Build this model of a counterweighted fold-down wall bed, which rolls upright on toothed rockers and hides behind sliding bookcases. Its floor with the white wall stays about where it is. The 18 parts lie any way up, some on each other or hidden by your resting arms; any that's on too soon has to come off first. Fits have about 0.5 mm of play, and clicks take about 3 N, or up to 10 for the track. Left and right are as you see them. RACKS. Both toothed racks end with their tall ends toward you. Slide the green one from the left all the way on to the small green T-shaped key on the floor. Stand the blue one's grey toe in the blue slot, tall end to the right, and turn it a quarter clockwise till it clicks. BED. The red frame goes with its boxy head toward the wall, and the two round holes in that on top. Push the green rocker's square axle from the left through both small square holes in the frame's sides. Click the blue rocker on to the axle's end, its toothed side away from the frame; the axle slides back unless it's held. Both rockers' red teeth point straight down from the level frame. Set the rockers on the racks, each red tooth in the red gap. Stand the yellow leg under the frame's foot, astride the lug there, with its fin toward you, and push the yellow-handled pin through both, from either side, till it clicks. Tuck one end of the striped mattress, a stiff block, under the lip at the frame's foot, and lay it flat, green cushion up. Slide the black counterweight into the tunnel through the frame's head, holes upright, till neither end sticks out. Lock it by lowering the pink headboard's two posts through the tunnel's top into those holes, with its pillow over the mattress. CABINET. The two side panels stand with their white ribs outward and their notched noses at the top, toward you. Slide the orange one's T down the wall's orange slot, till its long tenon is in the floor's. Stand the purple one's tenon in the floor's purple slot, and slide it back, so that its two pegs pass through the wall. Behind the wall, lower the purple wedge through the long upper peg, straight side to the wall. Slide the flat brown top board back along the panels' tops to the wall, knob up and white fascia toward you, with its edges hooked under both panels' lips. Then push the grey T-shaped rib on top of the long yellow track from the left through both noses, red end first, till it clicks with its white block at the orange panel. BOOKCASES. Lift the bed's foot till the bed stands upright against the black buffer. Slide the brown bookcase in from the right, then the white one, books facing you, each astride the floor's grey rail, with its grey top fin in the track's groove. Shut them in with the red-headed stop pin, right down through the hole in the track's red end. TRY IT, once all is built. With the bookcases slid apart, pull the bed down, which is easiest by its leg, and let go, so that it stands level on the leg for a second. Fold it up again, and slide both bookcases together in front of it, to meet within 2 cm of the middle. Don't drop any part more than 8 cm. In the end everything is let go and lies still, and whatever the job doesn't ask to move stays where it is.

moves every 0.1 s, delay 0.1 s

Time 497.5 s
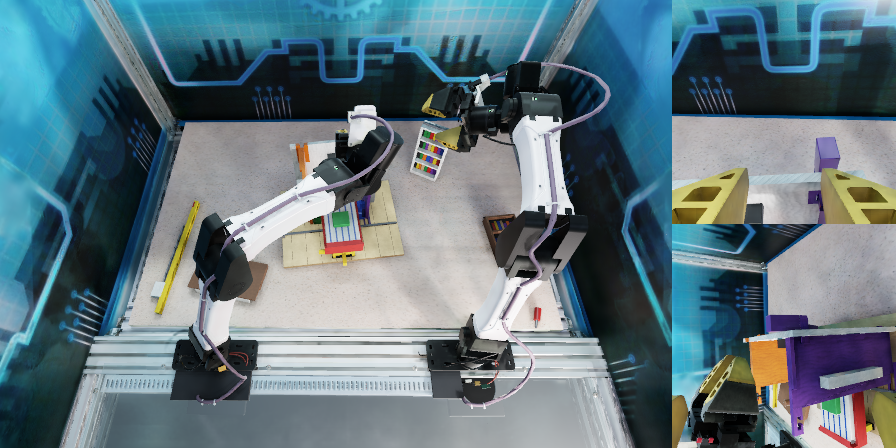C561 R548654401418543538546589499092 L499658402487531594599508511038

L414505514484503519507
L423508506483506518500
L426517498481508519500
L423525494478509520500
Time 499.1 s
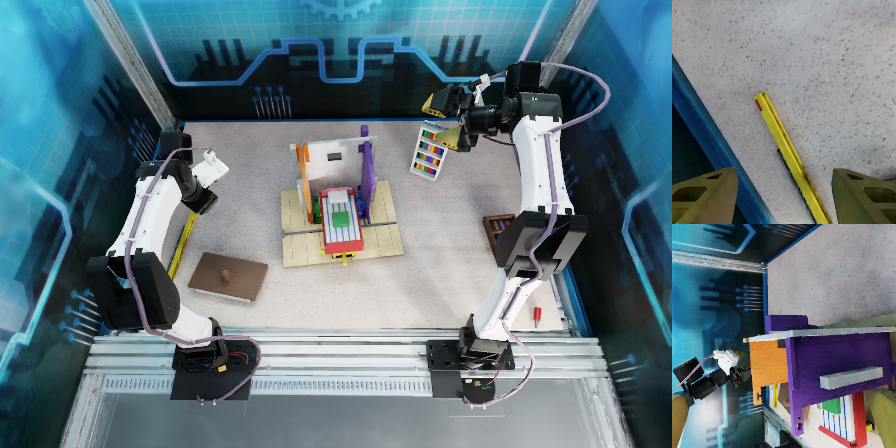C561 R548654401418543538546589499092 L403696378485591539574536444047

L501543417481527472500
L512536418486526467500
L526526426495524464500
L535518433502521462500
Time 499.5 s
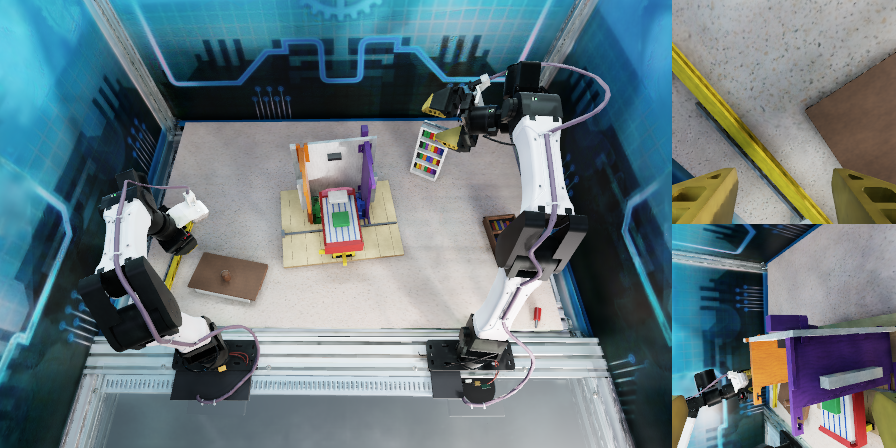C561 R548654401418543538546589499092 L396709354511597522567510427047

L542507446509517463500
L544500456514513464500
L541495469514509469500
L536493478512505474500
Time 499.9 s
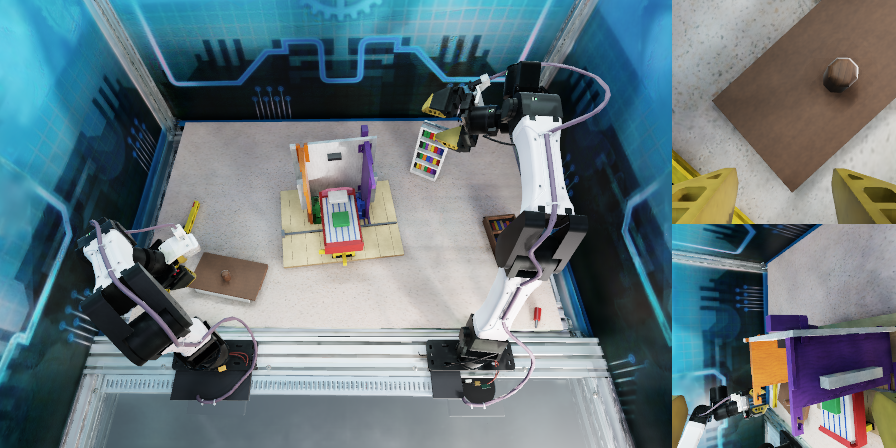C561 R548654401418543538546589499092 L402713337539588526559498419047

L530493487508503480500
L525493492504502484500
L521494494501501486500
L519496494499499486500
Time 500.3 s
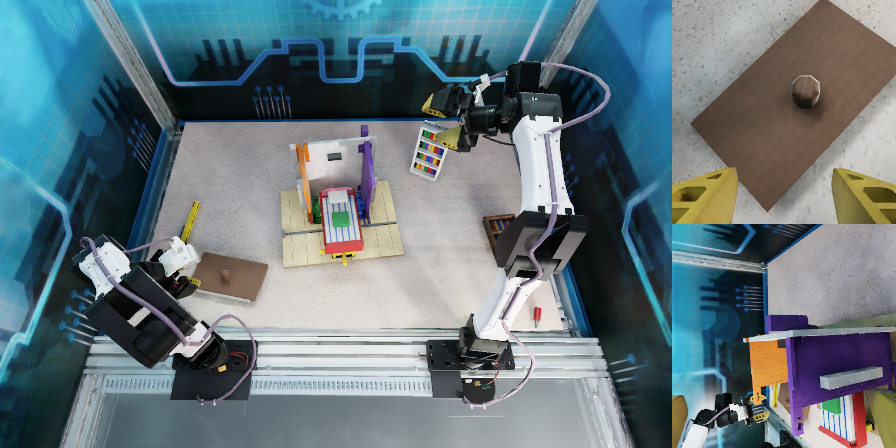C561 R548654401418543538546589499092 L406712334548582533555502416047

L518496494498498487500
L517497494497498487500
L515497494497498488500
L511498495497499491500
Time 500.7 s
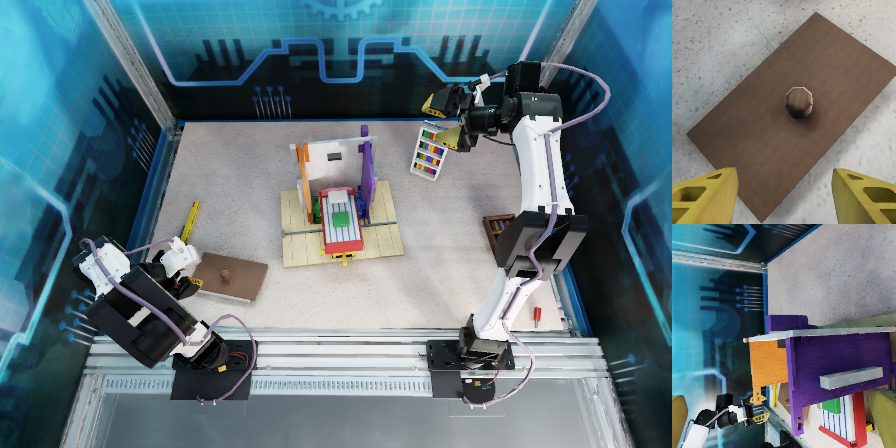C561 R548654401418543538546589499092 L408711334552579534555500416047

L507500496497499494500
L504501498497500496500
L501501499
hold
